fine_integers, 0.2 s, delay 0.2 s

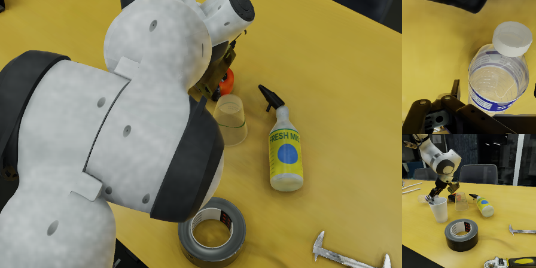R 542 386 38, -22 57 -79, -94 -33 3, 88. Camera 124 -171 796, 41 38 -83, 69 -73 0
54172,38630,3769,-21766,15537,7725,8820

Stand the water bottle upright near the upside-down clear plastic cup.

54251,39202,2834,-21582,15550,7401,3500
